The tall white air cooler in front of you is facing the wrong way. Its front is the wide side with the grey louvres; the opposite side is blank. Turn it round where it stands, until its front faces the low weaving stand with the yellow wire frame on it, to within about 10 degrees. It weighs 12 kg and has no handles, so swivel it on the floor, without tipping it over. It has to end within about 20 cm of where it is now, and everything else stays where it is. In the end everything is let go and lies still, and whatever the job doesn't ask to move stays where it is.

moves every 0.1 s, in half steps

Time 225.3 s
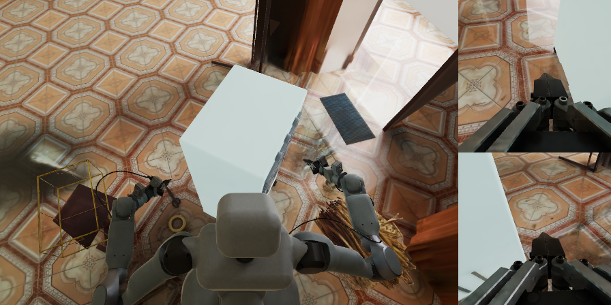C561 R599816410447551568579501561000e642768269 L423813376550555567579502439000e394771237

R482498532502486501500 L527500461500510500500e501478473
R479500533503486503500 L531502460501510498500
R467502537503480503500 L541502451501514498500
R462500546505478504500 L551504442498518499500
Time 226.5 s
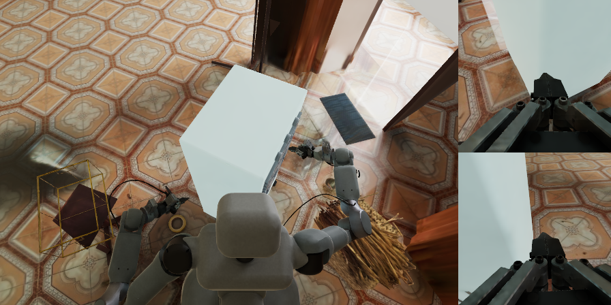C561 R578815428418541541544499590000e629777308 L449814351568554550558501419000e398764225

R468500518502478505500 L550502474500514500500
R467502516501480504500 L549502477501514498500
R483502513499488502500e486480544 L531500484501510498500
R487500506499488502500e491476537 L525500490500508500500
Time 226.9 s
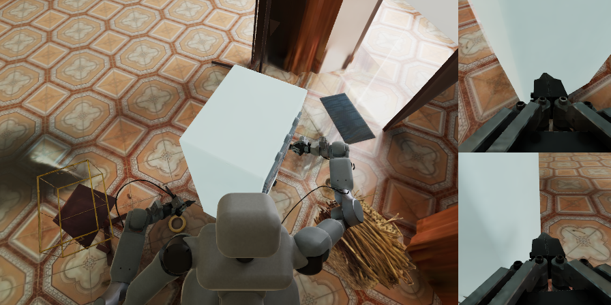C561 R571814430413538530532499595000e623775319 L457814348572553544552500415000e397763225

R487504500499486502500 L525500494500508500500
R484502503501488503500 L527500497500506500500
R487502502501490503500 L520500499500506500500
R489500500499492502500 L518500498
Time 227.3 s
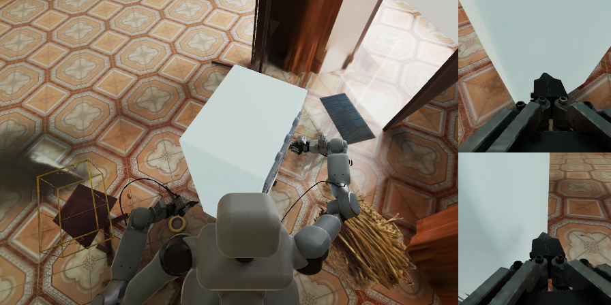C561 R569814429410536523524499597000e620772326 L461814347574553541548500412000e395763227

R491500501499494502500e496478522 L515500499501504498500
R491502497499490502500e497472525 L514500503501504498500
R495508492500488500500 L512498509500506500500
R498506495500492500500 L508500507
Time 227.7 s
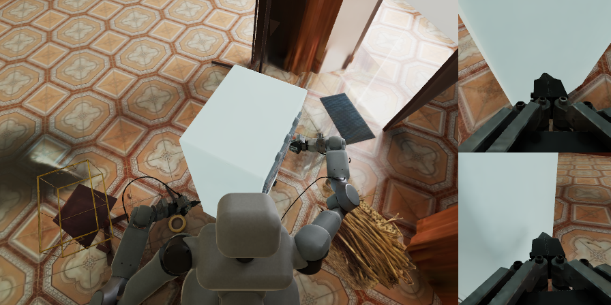C561 R566813429407533517517498598000e619767331 L463814347576553538545500411000e394763230

R502512494498496495500 L504500506
R508508496
R504500499
hold
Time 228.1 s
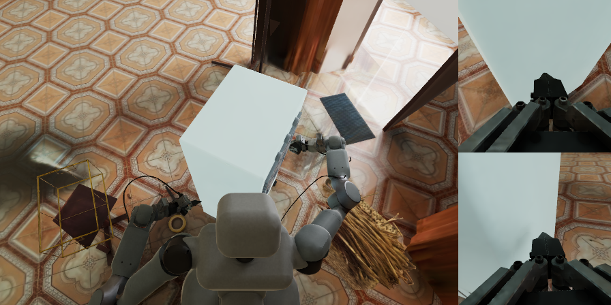C561 R566814428408535515516499599000e620764332 L464814348576553538545500411000e393763231

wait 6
R497500497 L504500508
R496500492 L509500516
R494504487 L511500521
R492504486 L513500522
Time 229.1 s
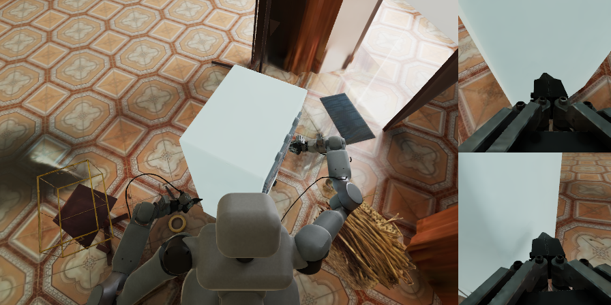C561 R566814427408536516516499599000e622764330 L465814351576553538545500411000e392764234

R492500486 L510500519
R492500486e519490488 L508498514
R497500486e520486486 L502500511
R500506483 L498500512
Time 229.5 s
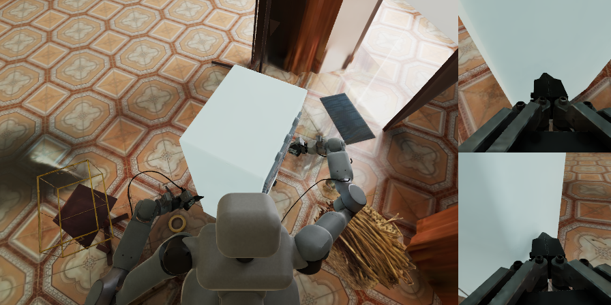C561 R565814425408536516516499599000e625763327 L467814354576553538545500411000e390765238

R504500484 L493500514
R507500481500502500500 L490500516500502500500
R511502474 L485500522
R512504466498502499500 L480500531502502501500
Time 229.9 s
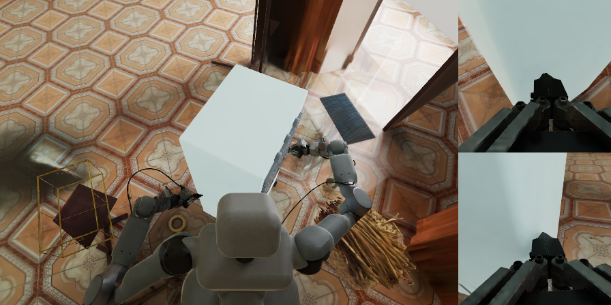C561 R568814422409536518519498598000e629762322 L465814357577553536543499410000e388765242

R511504457e537484458 L477500540502502501500
R513504452498502499500e540480455 L475500544500504500500
R512506443499502497500 L475498552
R512506438499502497500 L473500556502504501500
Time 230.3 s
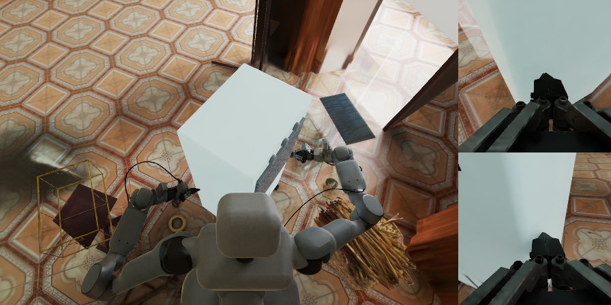C561 R573814414410537522523498597000e637758312 L461815365578553534541499409000e384764252

R510506427496500499500 L474498565
R505506423496502499500 L475500570502504501500
R502506420496502499500 L480498572502506501500
R496504418496502499500 L484498573
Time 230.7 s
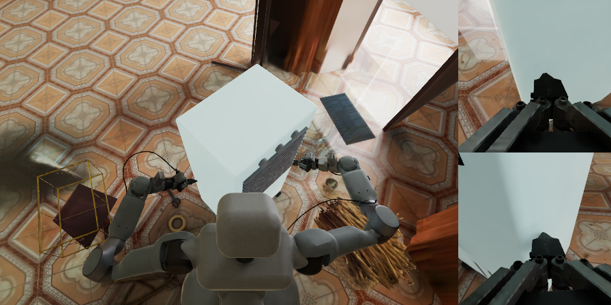C561 R577814402412540526528499596000e645751299 L457815378579553531537500407000e381765267

R492504416496500499500 L490498575502504501500
R488502415498500499500 L494498574500506500500
R482504415498502499500 L500496575500506500500
R478504413496502501500 L504496576501504498500
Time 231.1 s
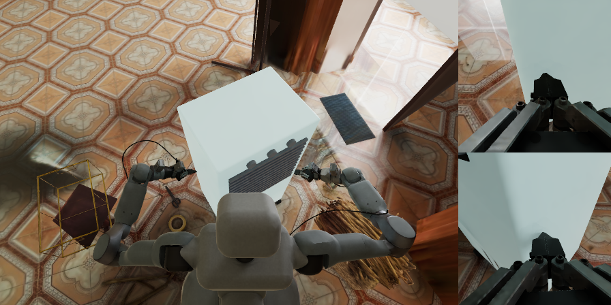C561 R578814388414542530532498595000e650741286 L455815392579554528533499406000e385771282

R474504414496502501500 L511496576503504499500
R471504415496500501500 L514496573501506498500
R467502416496502501500 L521494571501506498500
R464502417496502501500 L524496568501506498500e526500582
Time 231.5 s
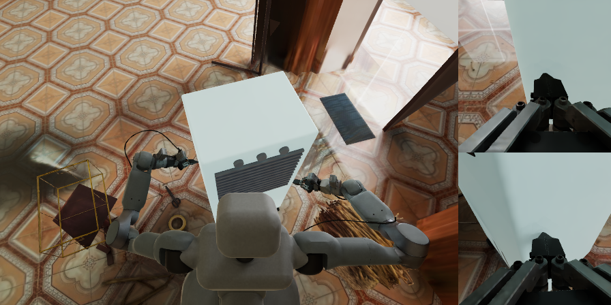C561 R576815375417544533537499593000e652730277 L457815406580554525530500405000e391776298

R458502417496502501500 L528496568501506498500e526492580
R455502420496502501500 L532498565500508500500
R450500420496502501500 L539498563500508500500
R450500422496502501500 L542498560501508498500
